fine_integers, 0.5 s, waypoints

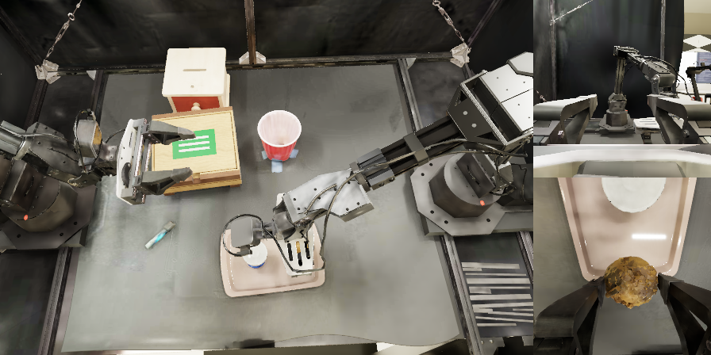R -128 -86 91, 0 -4 -100, 100 7 0, 50. L -15 99 287, -2 -95 32, -100 3 1, 62. Camera -319 -28 818, 43 0 -90, -3 -100 -1
-12806,-8613,9135,21209,22833,-396,5038,-1487,9947,28659,9584,-9682,13166,6180

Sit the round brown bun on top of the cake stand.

-13037,-1756,10652,21303,22915,-134,3992,-1487,9946,28659,9570,-9688,13150,6220
